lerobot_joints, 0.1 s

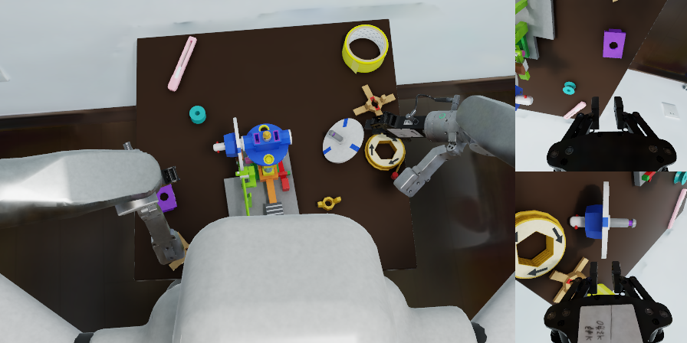R joints 66 48 -122 -62 -41 -27 -20, 449 -224 92, 28 63 -72, 20 70 69, 17. L joints -93 52 130 -124 31 11 -55, 316 191 197, 25 -1 -97, -31 95 -9, 17. Camera 10 23 1291, 28 -1 -96, -3 -100 0
{"right_j1.pos": 66.3, "right_j2.pos": 47.7, "right_j3.pos": -121.6, "right_j4.pos": -62.1, "right_j5.pos": -40.7, "right_j6.pos": -27.4, "right_j7.pos": -20.1, "right_grip.pos": 24, "left_j1.pos": -92.9, "left_j2.pos": 52.5, "left_j3.pos": 129.6, "left_j4.pos": -124.3, "left_j5.pos": 31.1, "left_j6.pos": 10.7, "left_j7.pos": -55.5, "left_grip.pos": 25}

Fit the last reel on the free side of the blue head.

{"right_j1.pos": 64.9, "right_j2.pos": 46.7, "right_j3.pos": -121.3, "right_j4.pos": -59.7, "right_j5.pos": -40.4, "right_j6.pos": -28.0, "right_j7.pos": -22.5, "right_grip.pos": 23, "left_j1.pos": -91.3, "left_j2.pos": 54.6, "left_j3.pos": 128.8, "left_j4.pos": -124.8, "left_j5.pos": 32.6, "left_j6.pos": 9.9, "left_j7.pos": -55.9, "left_grip.pos": 26}
